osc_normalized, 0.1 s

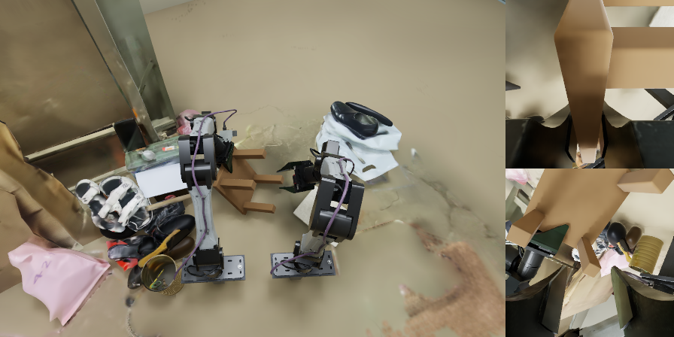R 283 -103 281, 32 56 -76, -89 -10 -45, 54. L 383 98 199, -8 -45 -89, -32 -83 46, 20. Camera -185 35 1157, 51 -3 -86, -5 -100 1

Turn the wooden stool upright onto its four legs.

[-0.026, -0.068, -0.057, -0.040, -0.026, 0.029, -0.30, 0.007, -0.013, 0.016, 0.056, -0.025, -0.038, 1.00]
